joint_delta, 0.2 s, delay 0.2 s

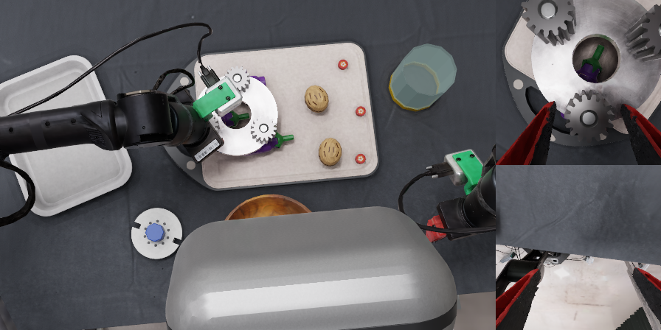R joints 26 116 -25 -5 -90 84, 173 -276 155, -21 1 -98, 13 -99 -3, 91. L joints -19 149 -61 34 71 -29, 390 78 72, 17 -30 -94, -88 -48 0, 61. Camera 154 39 1038, 17 -2 -99, -12 -99 0

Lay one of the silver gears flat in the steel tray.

L504500497501500501469
